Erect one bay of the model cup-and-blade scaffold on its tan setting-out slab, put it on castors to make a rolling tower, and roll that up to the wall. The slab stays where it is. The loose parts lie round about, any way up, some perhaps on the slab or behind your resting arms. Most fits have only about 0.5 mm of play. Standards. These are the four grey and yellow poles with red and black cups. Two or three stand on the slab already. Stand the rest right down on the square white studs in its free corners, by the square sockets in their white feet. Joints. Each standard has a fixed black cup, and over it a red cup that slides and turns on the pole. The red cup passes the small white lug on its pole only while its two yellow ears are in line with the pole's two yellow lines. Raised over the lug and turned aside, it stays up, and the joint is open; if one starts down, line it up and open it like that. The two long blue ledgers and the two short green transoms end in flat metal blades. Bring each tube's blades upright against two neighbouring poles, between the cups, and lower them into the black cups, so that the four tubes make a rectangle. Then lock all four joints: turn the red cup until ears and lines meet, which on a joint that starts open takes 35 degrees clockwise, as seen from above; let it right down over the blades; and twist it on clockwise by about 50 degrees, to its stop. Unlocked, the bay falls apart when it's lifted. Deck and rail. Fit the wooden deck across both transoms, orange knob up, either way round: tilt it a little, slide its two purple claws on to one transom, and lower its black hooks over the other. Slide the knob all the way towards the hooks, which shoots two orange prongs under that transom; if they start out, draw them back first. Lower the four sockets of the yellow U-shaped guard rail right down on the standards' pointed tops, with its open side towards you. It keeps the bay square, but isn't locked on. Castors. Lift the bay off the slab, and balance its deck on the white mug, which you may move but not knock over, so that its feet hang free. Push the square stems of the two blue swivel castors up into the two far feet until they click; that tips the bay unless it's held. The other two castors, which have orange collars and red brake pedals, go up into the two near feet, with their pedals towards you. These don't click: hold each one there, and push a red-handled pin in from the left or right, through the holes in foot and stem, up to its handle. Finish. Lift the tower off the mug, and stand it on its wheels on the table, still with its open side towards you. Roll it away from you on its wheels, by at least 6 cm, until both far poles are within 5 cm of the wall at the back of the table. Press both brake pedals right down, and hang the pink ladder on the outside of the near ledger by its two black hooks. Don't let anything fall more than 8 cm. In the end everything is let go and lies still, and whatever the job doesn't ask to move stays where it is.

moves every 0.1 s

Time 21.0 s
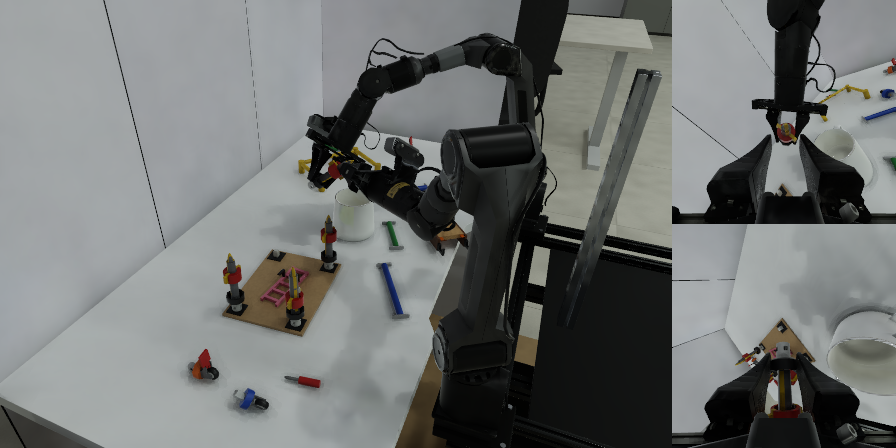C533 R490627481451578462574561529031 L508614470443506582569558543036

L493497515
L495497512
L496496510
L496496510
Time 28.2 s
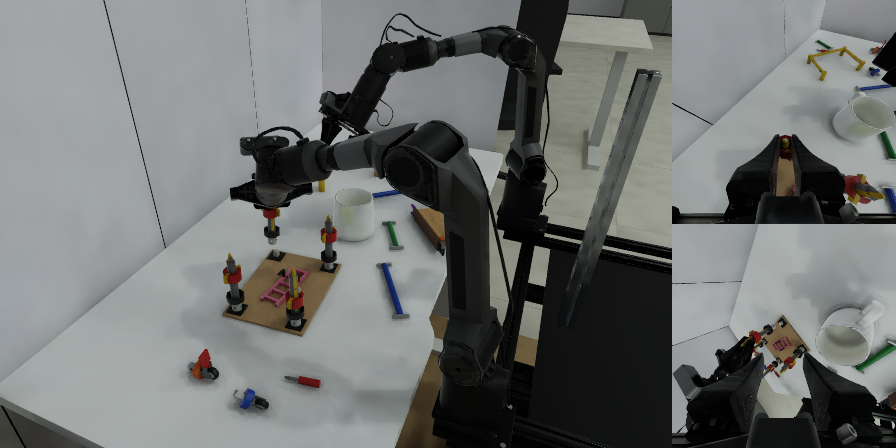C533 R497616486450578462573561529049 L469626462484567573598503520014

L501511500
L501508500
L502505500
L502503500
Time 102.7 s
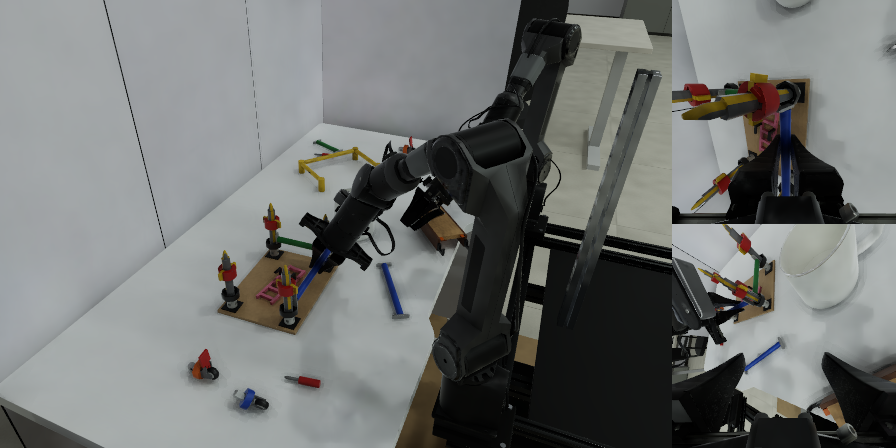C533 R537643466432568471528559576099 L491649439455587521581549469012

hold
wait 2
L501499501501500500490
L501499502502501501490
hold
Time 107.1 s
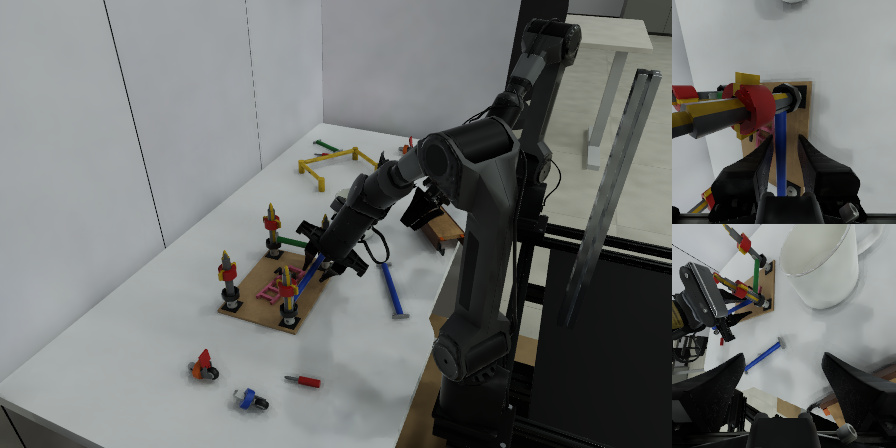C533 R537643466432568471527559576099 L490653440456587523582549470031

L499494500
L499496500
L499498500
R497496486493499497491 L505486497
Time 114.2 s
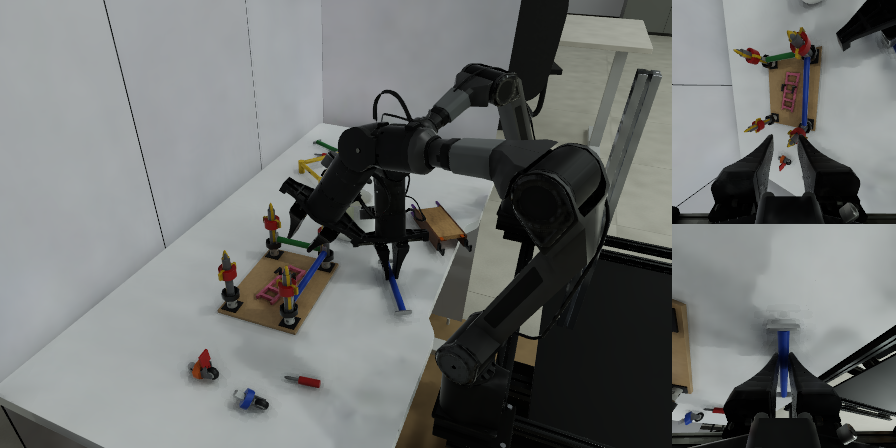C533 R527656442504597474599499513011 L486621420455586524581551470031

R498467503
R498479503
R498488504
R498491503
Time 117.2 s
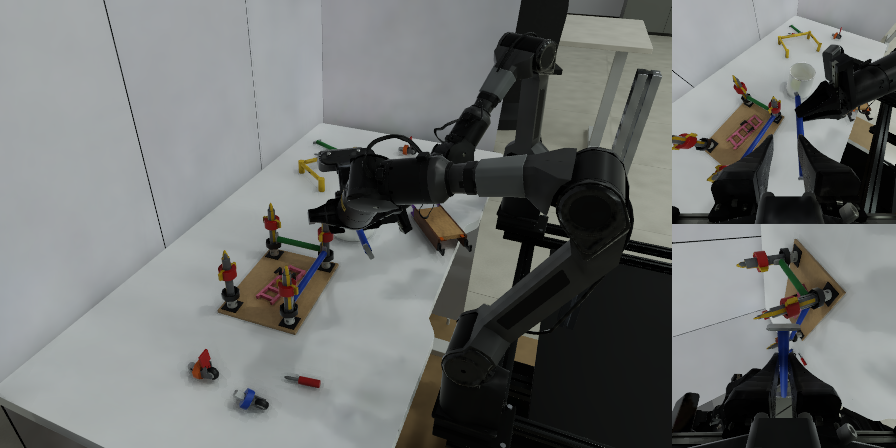C533 R509630445419539457545589496011 L506619430489572569598498519031

R496494499505501527490 L505502499
R499492498506500526490 L505502499
R497494500511499517490 L504502500
R495497500515499508490 L502501500
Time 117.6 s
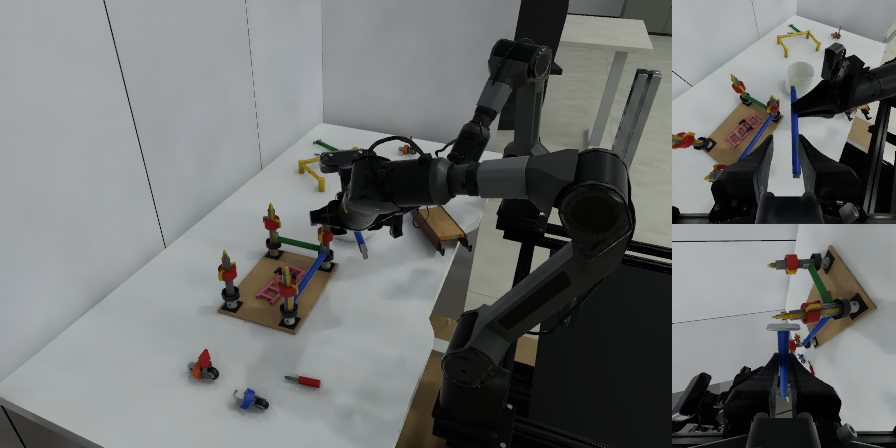C533 R507627445411520459521598502011 L507619430489572569598497519031

R494500501517499502490
R495500500512500501490
R494499501512501500490
R492498503513501499490
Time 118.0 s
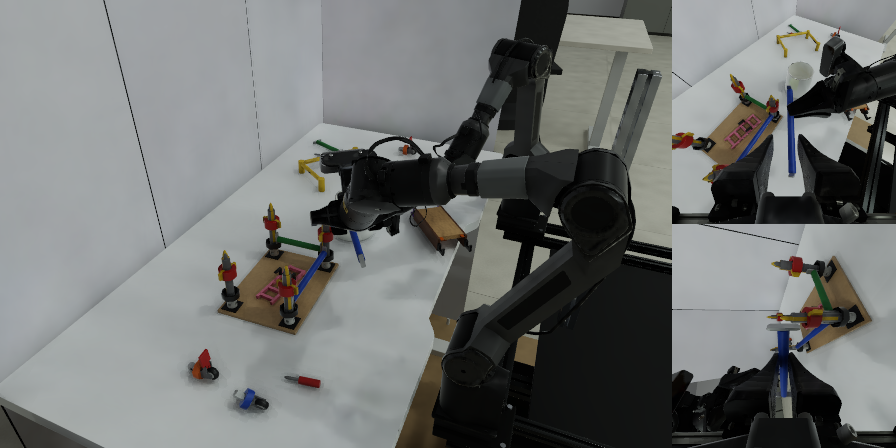C533 R506628445412527461522596517011 L507619430490572569598497518031

R491498503515500497490
R493498503512500498490
R496498503508500499490
R498499502504501501490
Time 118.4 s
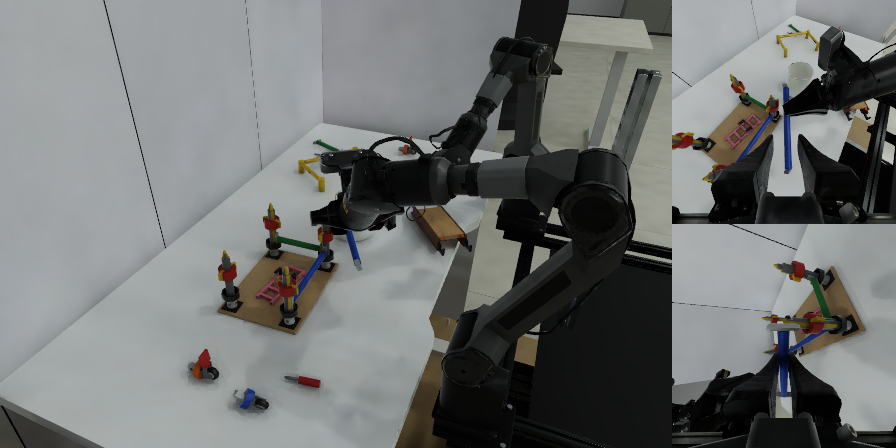C533 R504628445413534464525593527011 L507619430490572569598497518031

R498498502
R498497501
R498497500
R499498501
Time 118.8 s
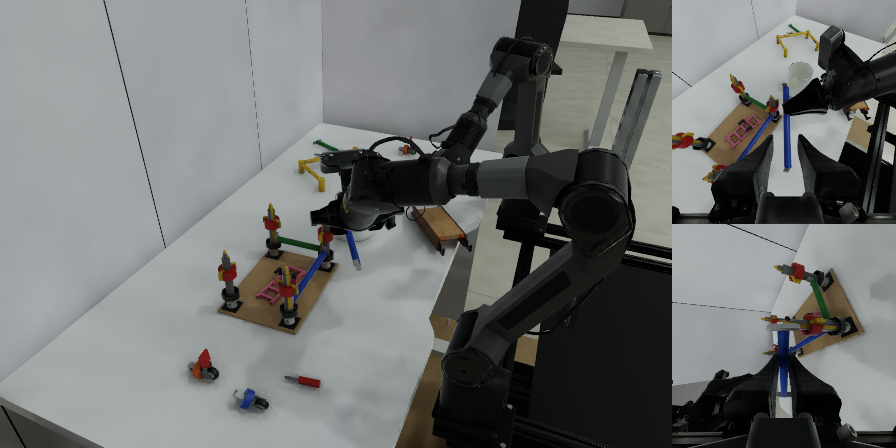C533 R504628446413534465525593528011 L507619430490572569598497518031

R499498500
hold
hold
hold
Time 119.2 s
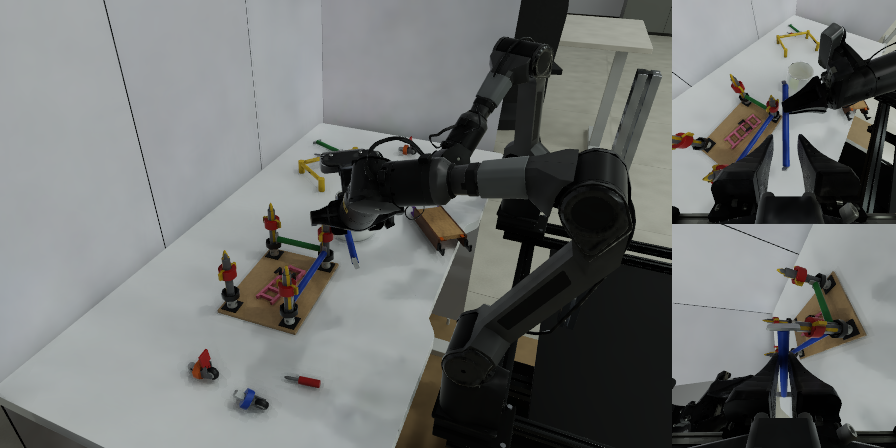C533 R504627446412533465524593528011 L507619430490572569598497518031

hold
hold
L499508509500500499500
L499514516500501498500
L498519519
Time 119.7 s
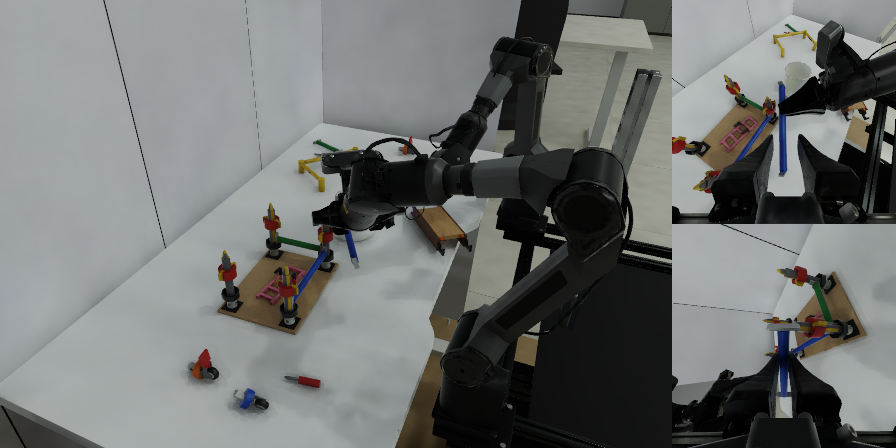C533 R503627446412533465524593528011 L508621433492572569599495516031

L495517516
L495514514
L495513512
L496512510500499499500
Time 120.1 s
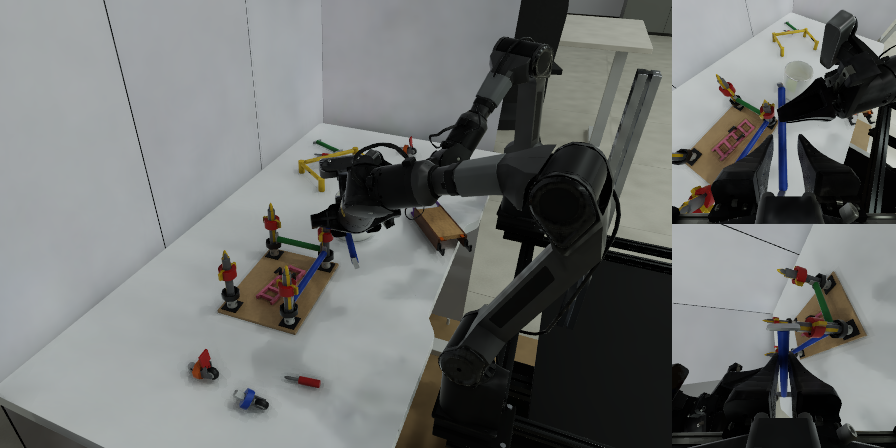C533 R503627446412533465524593528011 L507625437492572569598494516031

L497510507
L497509506
L497509507
L497510507
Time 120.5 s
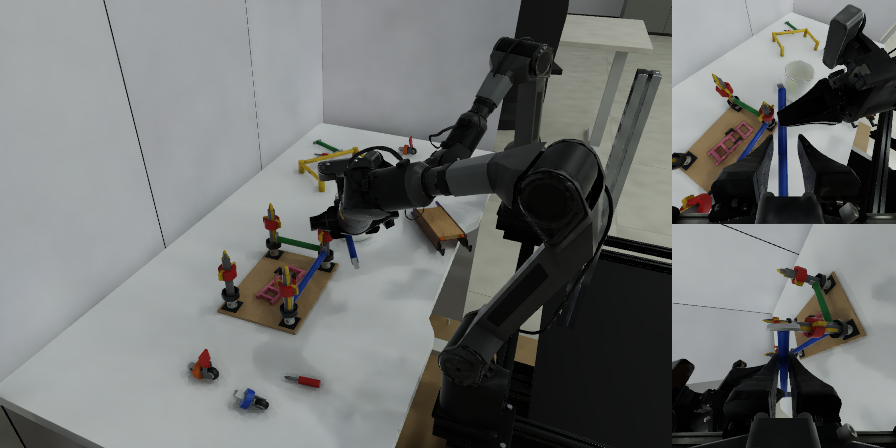C533 R503627446412533465524593528011 L507627439493571570598494517031

L498510507
L498509506
L498507504
L498505502
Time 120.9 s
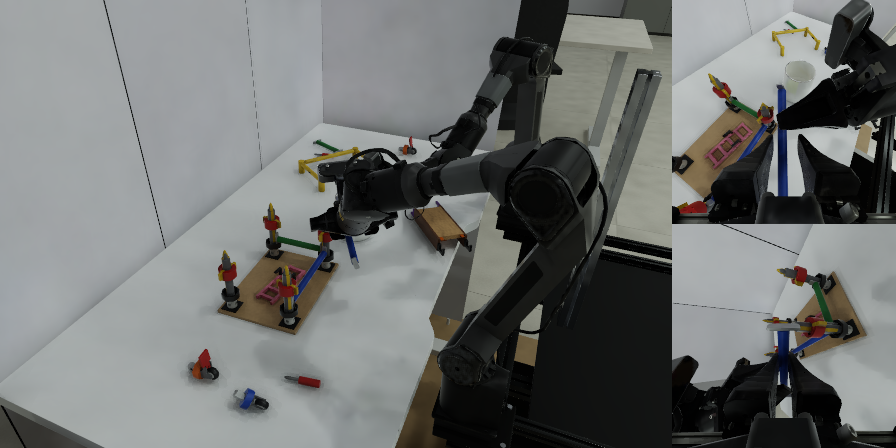C533 R503627446412533465524593528011 L506628440493571570598494517031

L498505501
L498505501
L499504501499500500491
L499502500500500500491
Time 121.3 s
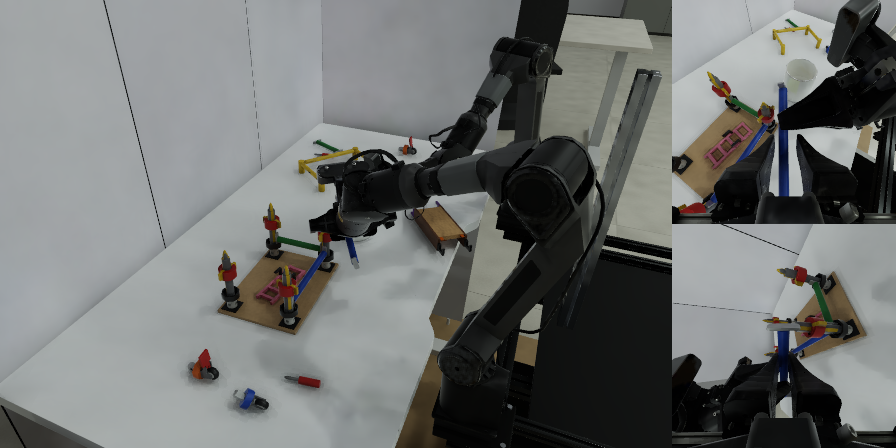C533 R503627446412533465524593528011 L506629441493572569598494517026

L500501500500500500482
L500500500500500500484
L500500500500500500488
L501500500500500500490
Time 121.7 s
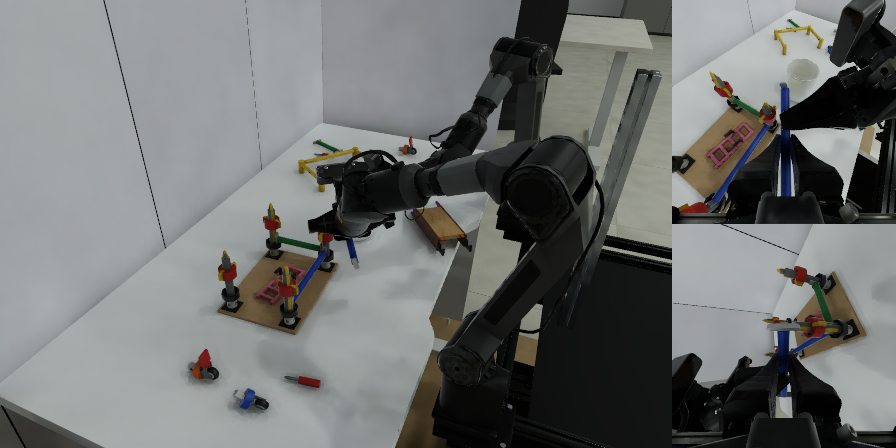C533 R503628446412533465524593528011 L505629441491572569598495518012

L501500500500501500495
L501500500500501500495
L501500500500501500495
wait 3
R500500500500500500522
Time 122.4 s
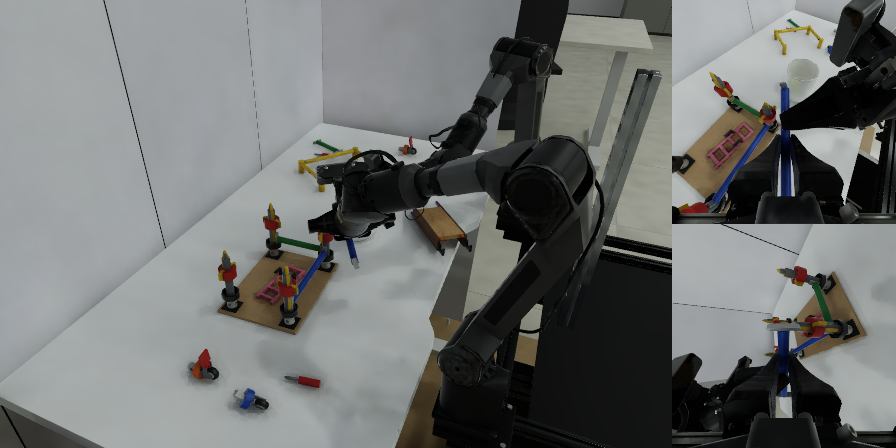C533 R503628446412533466524593528011 L505629441491572569598495518012

R500500500500500500522
R500500500500500500515
hold
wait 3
R510497504
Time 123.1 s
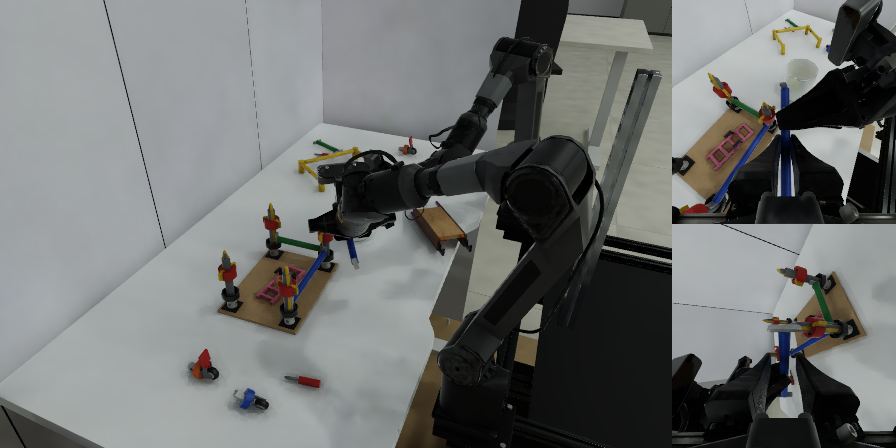C533 R504627446412533465524593528031 L506629441492572569599495516012

R518495506
R522493508
R516494507
R514495508
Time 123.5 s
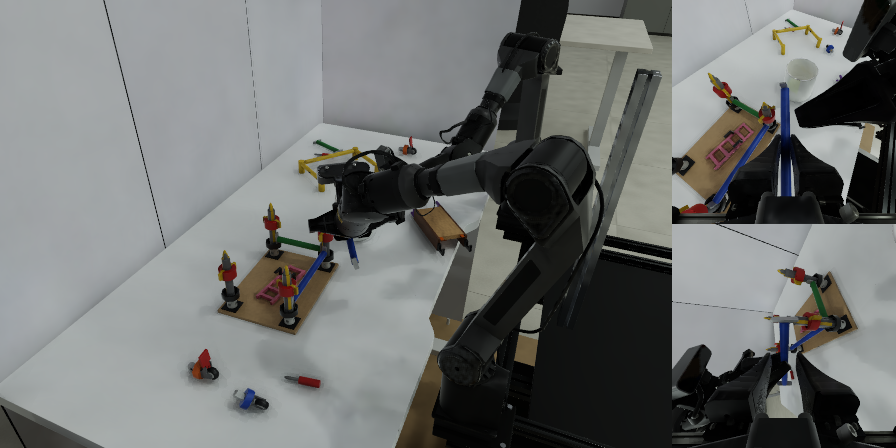C533 R509626447412533465524593528031 L506629441492572569599495516012

R513496508
R513496507
R511496506
R510497506
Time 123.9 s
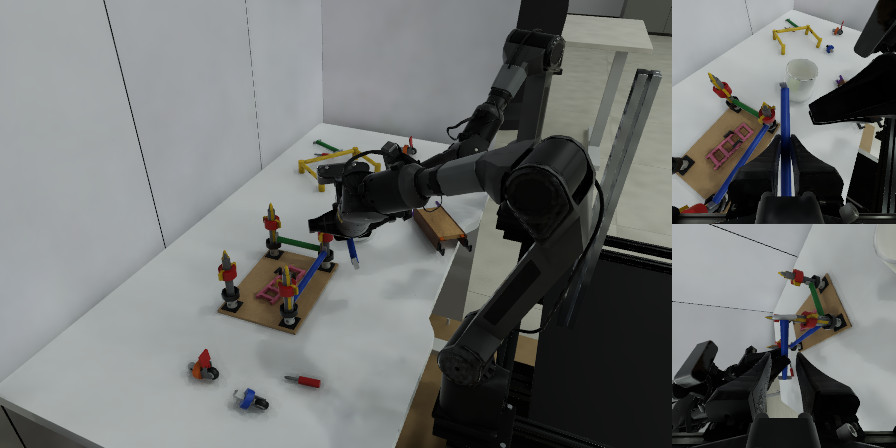C533 R512624449412533465524593528031 L506629441492572569599495516012

R510497506
R510497506
R509497506
R506499505
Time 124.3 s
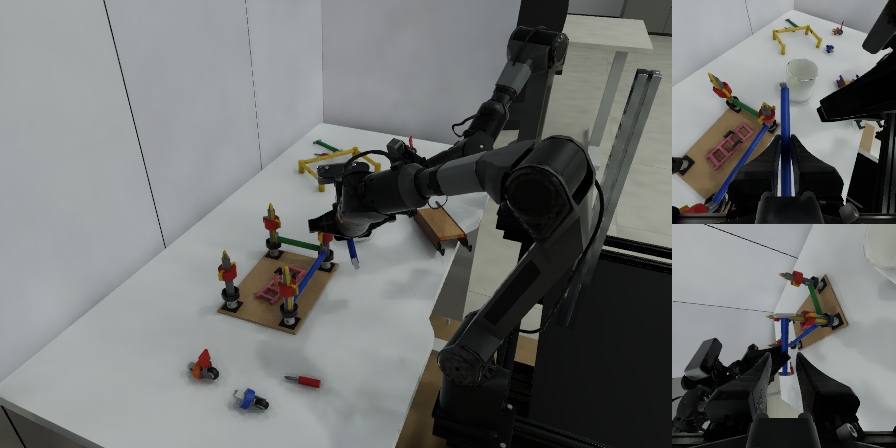C533 R515623450412533465524593528031 L506629441492572569599495516012

R504500504
R503500503
R503500503
R503500503
R502500503
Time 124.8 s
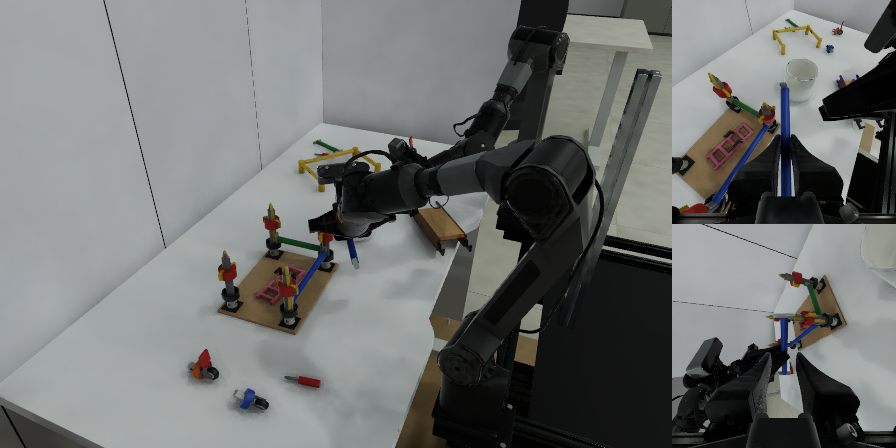C533 R515623450412533465524593528031 L506629441492572569599495516012

R501500502
hold
hold
hold
R493509504506499502540 L487491501498503502490
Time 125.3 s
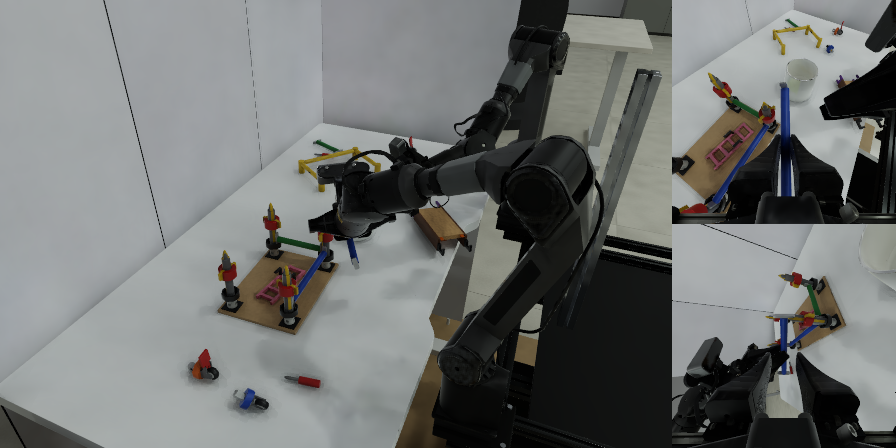C533 R516623450412533465523593529039 L505629441492572569599495516012

R486517507513498505540 L475483503497506505490
R484520507514497506540 L472481503497507506490
R483524507516497506534 L468488503496509509490
R482524507516497507521 L464495503494511510490
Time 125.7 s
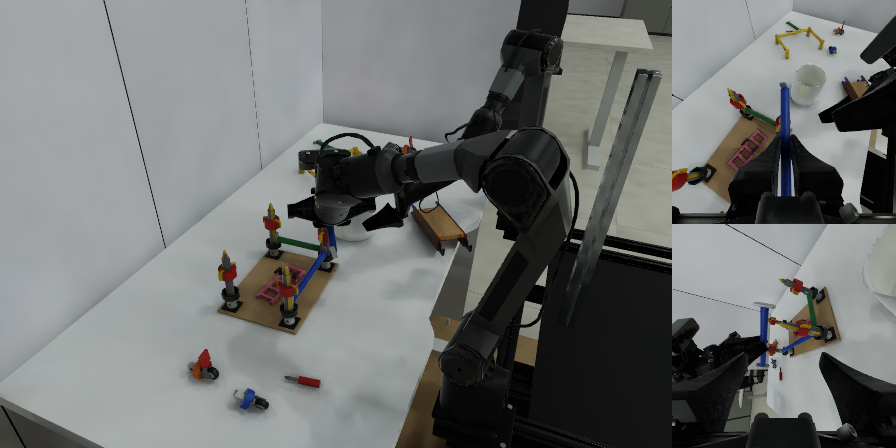C533 R511628452411532467516589542095 L496625443493573568599500510012

R482524507516497507507 L460498504494513511490
R487517505511498505500 L458498503494514512490
R493509503506499502500 L457498503494514512490
R496504501 L458498504494513511490
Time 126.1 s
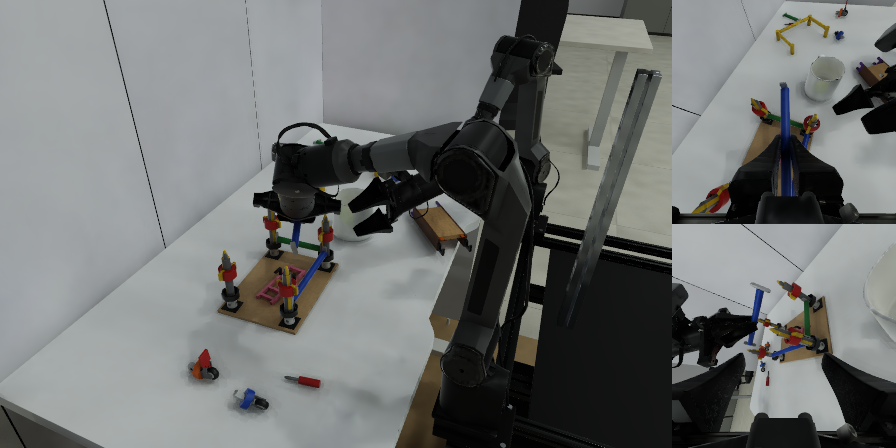C533 R508633454410531469511585552099 L483625444494576565600509498012

R497504501 L458498504494513511490
R497504501 L458498503494514512490
R497504501 L459498503494514512490
R497502501 L459501503493513512490
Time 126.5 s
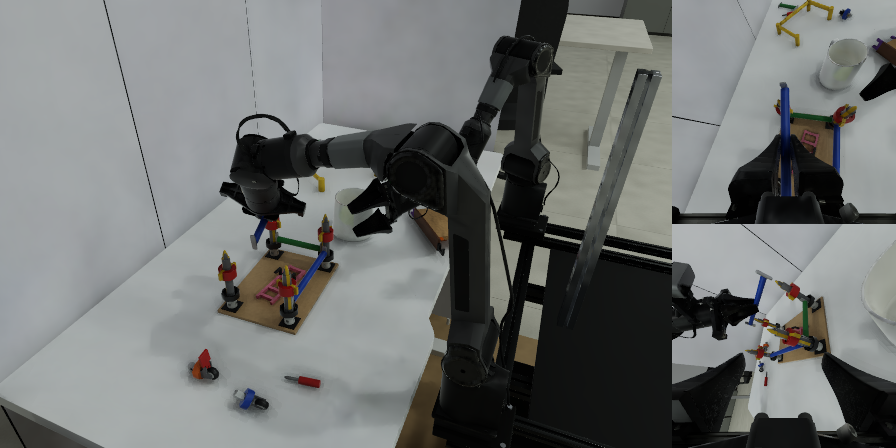C533 R508633454410532469512584553099 L469625446495579562597519484012

R498501500 L459505503493513511490
L460507502494512510490
L470519500495509508490
L480529499496507506490
